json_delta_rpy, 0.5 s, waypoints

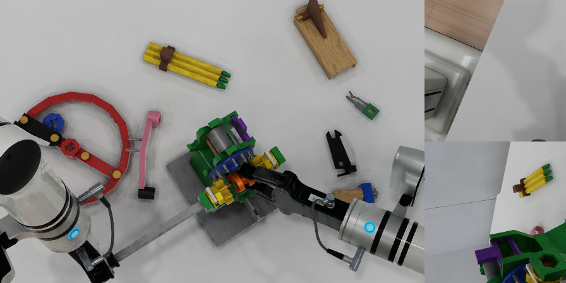R 340 -7 101, 53 82 -22, -22 -12 -97, 27. L 247 198 107, -23 -11 -97, 87 43 -26, 15. Camera 165 64 935, 27 -3 -96, -11 -99 0

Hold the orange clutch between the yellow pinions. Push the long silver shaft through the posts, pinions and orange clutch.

{"right": {"position": {"x": -0.2, "y": 0.0, "z": 0.1}, "grip": 0.00}, "left": {"position": {"x": 3.5, "y": -8.3, "z": 0.0}, "rotation": {"roll": 0.0, "pitch": 0.0, "yaw": -0.1}, "grip": 0.00}}
